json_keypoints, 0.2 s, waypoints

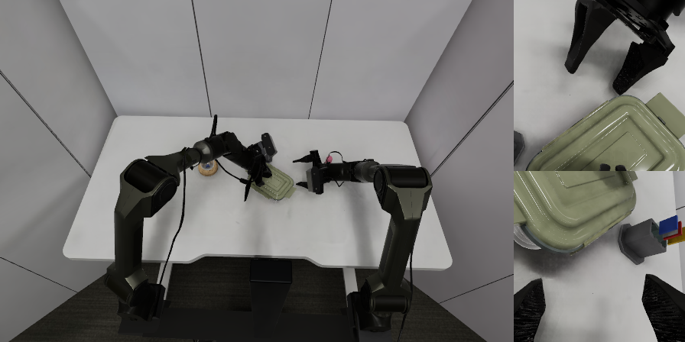R 416 -128 51, 34 75 -57, 70 20 69, 69. L 377 -26 99, 14 -57 -81, -97 -24 0, 0. Camera -162 -14 910, 56 3 -83, 5 -100 0
{"right": {"points": [375.3, -218.0, 119.5, 384.6, -137.1, 20.8, 447.0, -118.9, 81.9]}, "left": {"points": [360.4, 42.8, 196.0, 367.0, -28.0, 98.9, 386.4, -23.3, 98.8]}}

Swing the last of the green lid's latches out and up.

{"right": {"points": [378.8, -215.7, 131.0, 390.4, -134.0, 32.9, 451.6, -116.1, 96.4]}, "left": {"points": [360.4, 42.9, 196.1, 367.1, -28.1, 99.0, 386.5, -23.4, 98.9]}}
